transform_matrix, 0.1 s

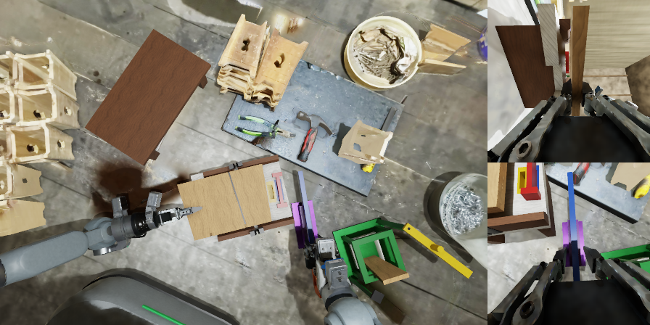R 376 -285 112, 38 21 -90, 54 -84 3, 35. L 320 58 141, 62 -78 1, 0 1 100, 12. Camera 423 -39 1003, 8 4 -100, 41 -91 0
right matrix: 0.754 0.535 0.380 0.376 0.492 -0.844 0.212 -0.285 0.435 0.027 -0.900 0.112; gripper: 0.035
left matrix: 0.785 -0.004 0.620 0.320 0.620 0.011 -0.785 0.058 -0.004 1.000 0.011 0.141; gripper: 0.012

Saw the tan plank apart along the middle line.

right matrix: 0.755 0.535 0.380 0.376 0.492 -0.845 0.211 -0.285 0.434 0.028 -0.900 0.112; gripper: 0.036
left matrix: 0.786 -0.001 0.619 0.326 0.619 0.005 -0.786 0.049 -0.002 1.000 0.005 0.126; gripper: 0.000
